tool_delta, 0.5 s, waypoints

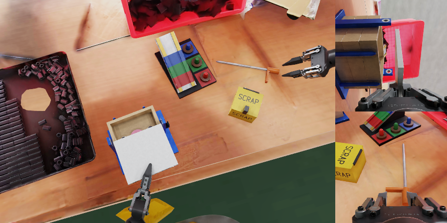R 367 776 431, -69 71 12, 17 0 99, 35. L -44 696 115, 22 1 98, 1 -100 1, 8. Camera 837, 0 94 35, 100 0 0

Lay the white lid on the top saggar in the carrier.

R480521505497501502501 L500501501500500500492
